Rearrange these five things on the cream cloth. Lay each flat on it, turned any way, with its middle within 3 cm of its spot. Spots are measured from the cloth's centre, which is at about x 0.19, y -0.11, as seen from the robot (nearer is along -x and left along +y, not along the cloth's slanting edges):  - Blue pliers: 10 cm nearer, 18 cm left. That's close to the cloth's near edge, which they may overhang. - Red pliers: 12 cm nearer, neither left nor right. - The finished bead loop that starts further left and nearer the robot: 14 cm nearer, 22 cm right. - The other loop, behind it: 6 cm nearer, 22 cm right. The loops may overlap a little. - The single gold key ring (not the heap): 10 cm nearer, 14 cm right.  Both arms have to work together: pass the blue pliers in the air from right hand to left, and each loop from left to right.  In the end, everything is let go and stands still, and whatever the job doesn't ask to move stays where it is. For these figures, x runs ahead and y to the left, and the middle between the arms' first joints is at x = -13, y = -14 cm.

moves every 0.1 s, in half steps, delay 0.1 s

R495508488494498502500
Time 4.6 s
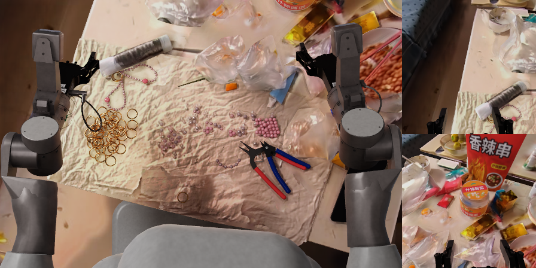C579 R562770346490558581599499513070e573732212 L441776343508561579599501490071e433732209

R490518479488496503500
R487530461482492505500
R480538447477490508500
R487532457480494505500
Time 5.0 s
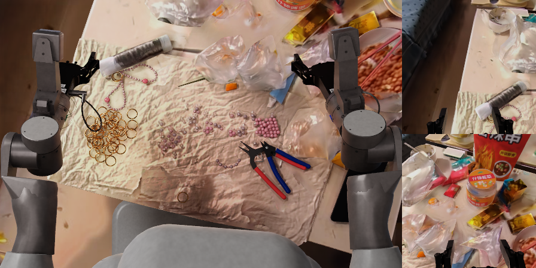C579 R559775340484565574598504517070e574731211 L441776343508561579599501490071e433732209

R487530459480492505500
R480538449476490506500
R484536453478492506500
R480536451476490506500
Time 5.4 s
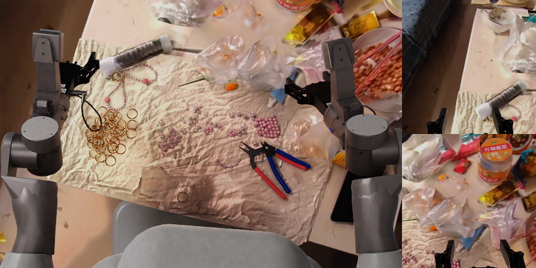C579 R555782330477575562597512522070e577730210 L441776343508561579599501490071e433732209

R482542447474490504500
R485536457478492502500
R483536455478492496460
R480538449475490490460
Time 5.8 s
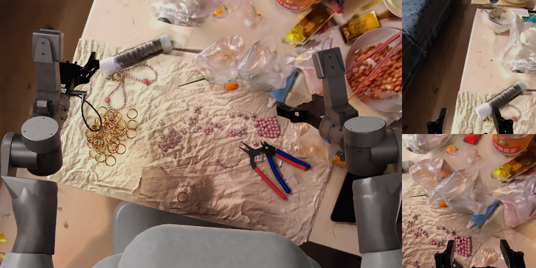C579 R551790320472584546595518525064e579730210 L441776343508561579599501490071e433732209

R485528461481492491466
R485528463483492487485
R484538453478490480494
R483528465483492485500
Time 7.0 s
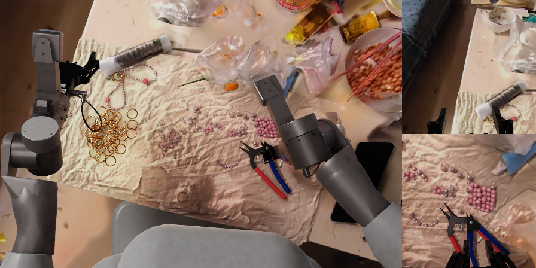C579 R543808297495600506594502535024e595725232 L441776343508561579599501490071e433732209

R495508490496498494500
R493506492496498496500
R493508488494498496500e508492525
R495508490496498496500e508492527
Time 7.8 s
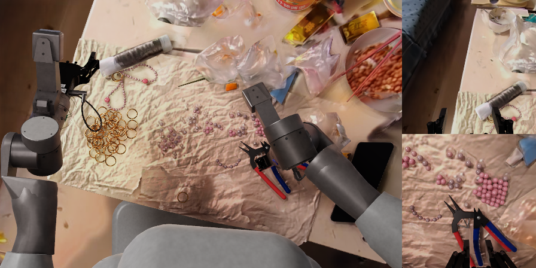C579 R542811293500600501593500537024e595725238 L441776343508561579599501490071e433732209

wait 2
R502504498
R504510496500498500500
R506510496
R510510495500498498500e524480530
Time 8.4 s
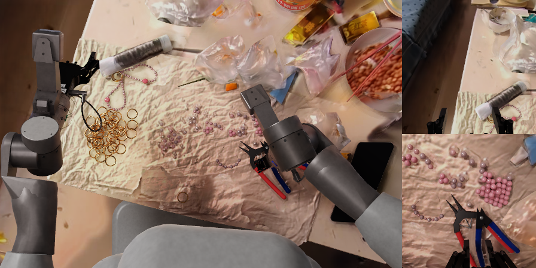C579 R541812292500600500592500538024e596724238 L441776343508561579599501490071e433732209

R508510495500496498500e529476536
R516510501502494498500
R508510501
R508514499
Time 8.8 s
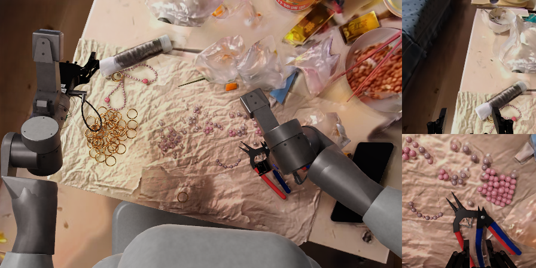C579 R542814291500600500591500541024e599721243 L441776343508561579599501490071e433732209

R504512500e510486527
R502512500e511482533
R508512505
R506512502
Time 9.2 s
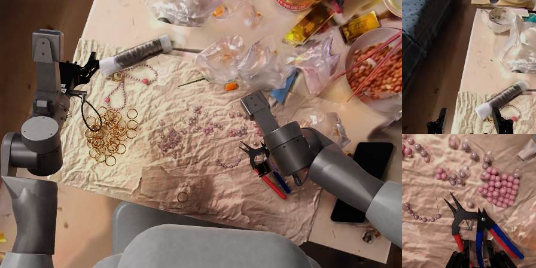C579 R542817291500600500591500541024e601719246 L441776343508561579599501490071e433732209

R504508502
R502506502e503490520
R500504502e504488524
R506504506
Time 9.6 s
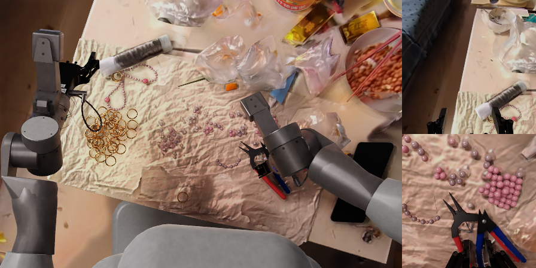C579 R542818291499600500591500541024e601718248 L441776343508561579599501490071e433732209

R504504504
R502504502
R500504500
R500506502e501492516
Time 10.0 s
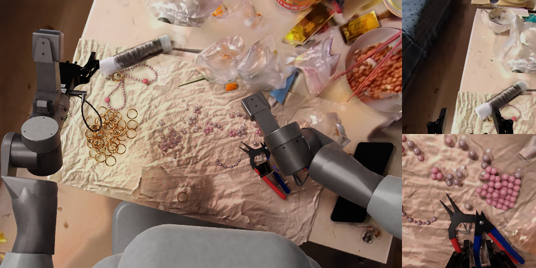C579 R543819291500600500591500541023e601717250 L441776343508561579599501490071e433732209

R500500500
R500500500
hold
hold
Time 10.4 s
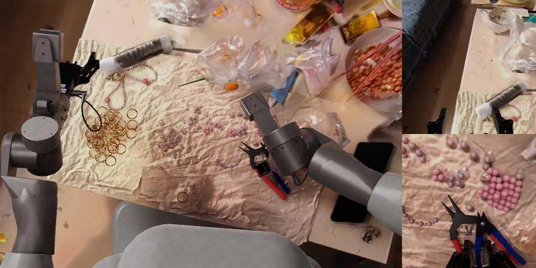C579 R542819291500600501591500541022e601717251 L441776343508561579599501490071e433732209

R500502500500500500478
R500500500500500500478
R500500500500500502487
R500500500500500502487
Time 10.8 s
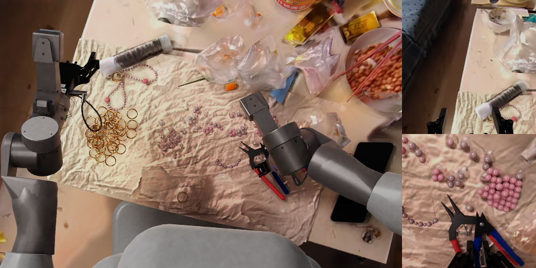C579 R542819291500600501591500541014e601717251 L441776343508561579599501490071e433732209

R500500500500500500487
R500494500
R500488498
R500474498
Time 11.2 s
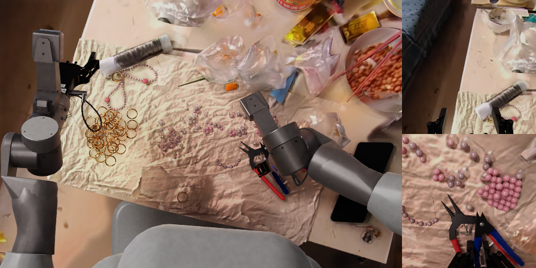C579 R542818291500600501591500541014e602717251 L441776343508561579599501490071e433732209

R504462496
R504462496
R504466496
R504482498
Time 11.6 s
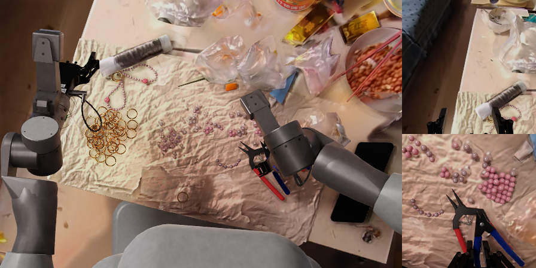C579 R542812290500600501591500541014e604715251 L441776343508561579599501490071e433732209

R502494500e507492508
Re505492508
R504498504
R504500502
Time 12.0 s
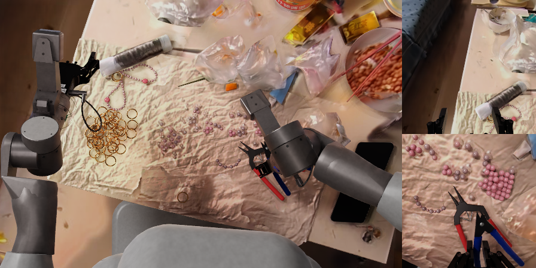C579 R542810290500600500591500541014e605714251 L441776343508561579599501490071e433732209

R502500502
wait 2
R494498504500506502490 L508502495502502502460
R489496509500512504490 L515504489502506504460
R475494518499522510490 L532512476502512506472
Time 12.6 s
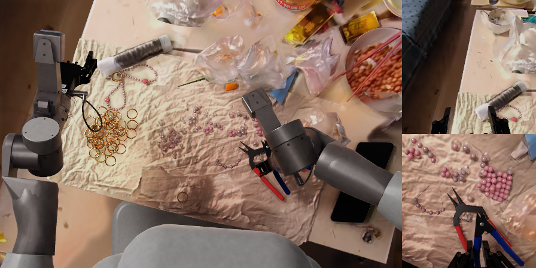C579 R542810291499600501592501538014e605714251 L441776343508560580599502489049e432731208

R464490525499530514490 L544514467507516510491
R462488531499534514490 L553520460507518512500
R458488529499536514490 L553524458505518512500
R456488529499538514490 L555522458507518512500
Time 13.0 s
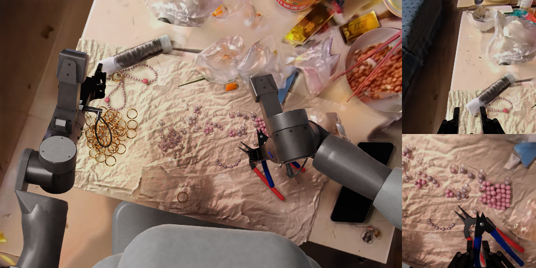C579 R535808296490599501598510517014e603716251 L450778337512557581597510478031e430729203

R456488527497536514490 L555520458507518512500
R458488527497536514490 L555524456505520510500
R458488529499536516490 L553522456507520510500
R456488527499536516490 L553522456507518512500
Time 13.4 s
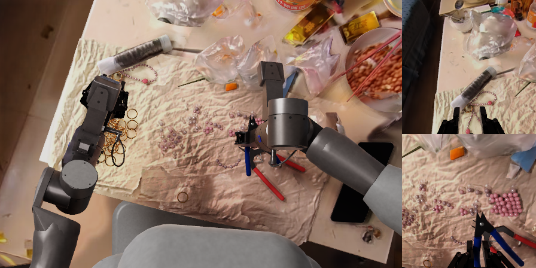C579 R527805303480598505597520489014e599719250 L461781329519553583592519467031e428727198

R456488527497536514490 L555524456505518512500
R456488527497536514490 L555522458505520512500
R456488529499536516490 L553522458507520512500
R456488527497536516490 L553522458507518512500
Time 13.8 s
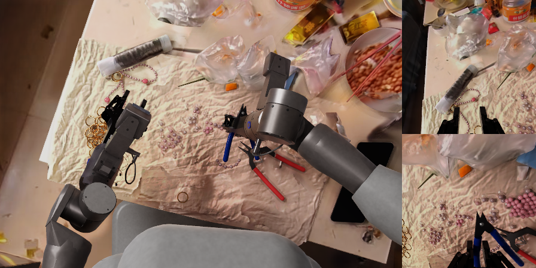C579 R518802310471595512587531461014e593723249 L473785320526550583584531455031e425725195

R456488525497536516490 L555522456507518512500
R456488525499536514490 L553520458507518510500
R461490521499530514490 L545520463505516508500
R469492514499520510490e482506501 L532514472502512506500
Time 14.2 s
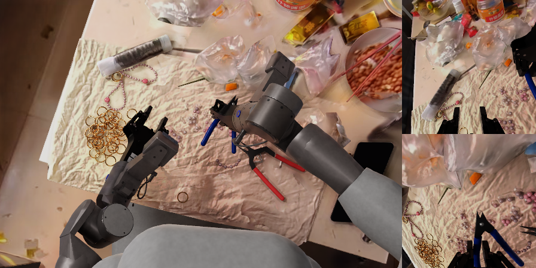C579 R511800315466592518572538442014e589725247 L482788314532547582576539448031e424724194

R477496512499518508490 L526512478502510506500
R477494514499516508490 L523510480502508506500
R479494510498514506490 L521508482502508504500
R482496507498512504490 L517506487502506504500
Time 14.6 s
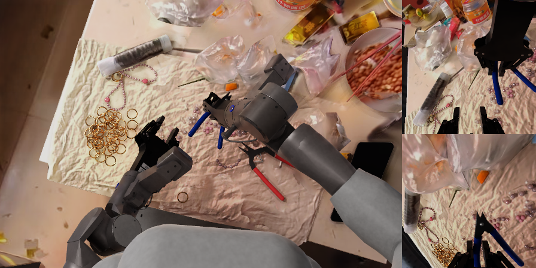C579 R507799318464591522562541433014e586727247 L487790309536547581571543444031e424724194

R484496505498510504490 L513506489502504504500
R490498505500506504490 L510504493
R490498505500506504490 L512504493502504502500
R490498505498508504490 L514502493
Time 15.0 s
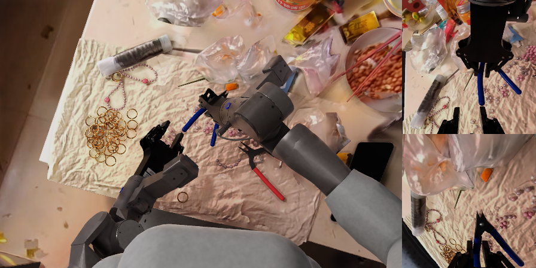C579 R505798320463590524557542429014e583728246 L490791307537547580568545442031e424724194

R486496505498508504490 L514502493502504502500
R488498503500506504490 L510502495
R492500501 L506500498
R496500498
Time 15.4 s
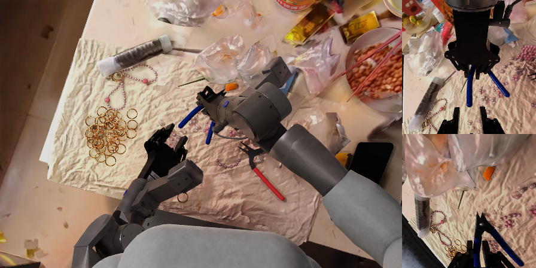C579 R504798321462589526552544427014e582728246 L491792306538547580566547441031e424724194

hold
hold
hold
hold
L502500506
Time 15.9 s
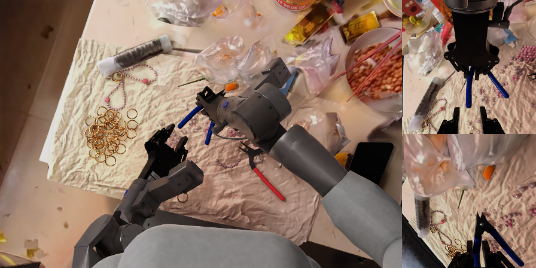C579 R503797321462589526552544427014e582728246 L492792306538546580566547441031e424724194

L505504512
L509508519
L514510521
L509508517500502502500
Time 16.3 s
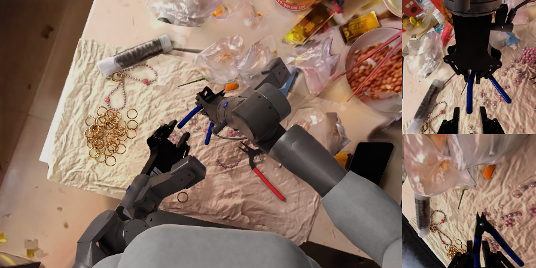C579 R503797321462589526552544427014e582728246 L493792309538546580567547442031e426726197

L507508514
L505510512
L507510512
L507508512
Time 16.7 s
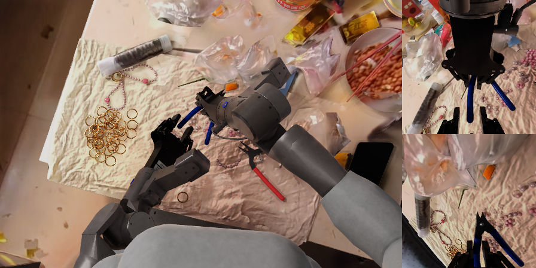C579 R503797321462589526552544427014e582728246 L495794312538546580566547441031e427727199

L505504508
L502506506
L505508508
L504504506500500500470
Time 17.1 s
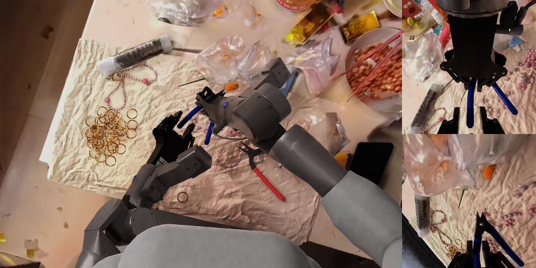C579 R503797321462589526552544427014e582728246 L495795313538546580566547441031e428728201

L502502502500500500470
L500502498500500500482
L498500500500500500488
L498500500500500500488
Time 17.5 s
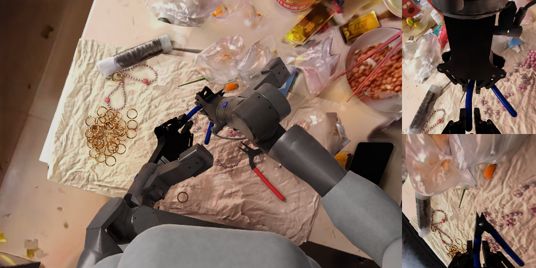C579 R503797321462589526552544427014e582728246 L496795314538546580565547441013e429728201

L498500500500500500488
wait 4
R502502500500500498516
R502502500500500498516
R502502500500500500513
hold
hold
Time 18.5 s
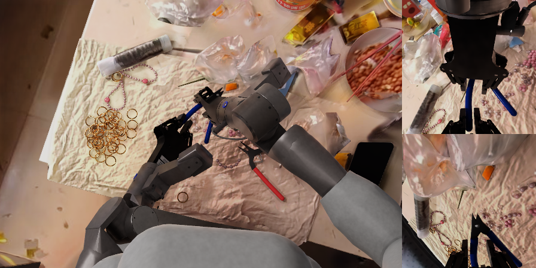C579 R503798321462589526552543427028e582728246 L496795314538546580566547441013e429728201

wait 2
R504490498
R510480495
R515476487500492496500 L487506493496506498490
R514476479500486494500 L473510486492510497490
